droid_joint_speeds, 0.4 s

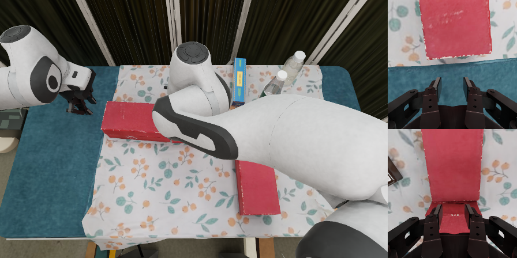R joints -5 27 33 -111 -11 139 79, 567 53 137, 3 15 -99, -100 2 -3, 35. L joints 40 25 -30 -113 8 132 59, 590 362 126, -2 -11 -99, -99 12 1, 35. Camera 222 -9 852, 38 0 -93, 4 -100 1

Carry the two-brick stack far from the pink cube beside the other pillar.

[-0.11, -0.10, 0.21, -0.25, 0.03, 0.25, -0.58, 0.59, -0.17, 0.35, -0.02, 0.53, 0.14, -0.38, 0.48, 0.59]
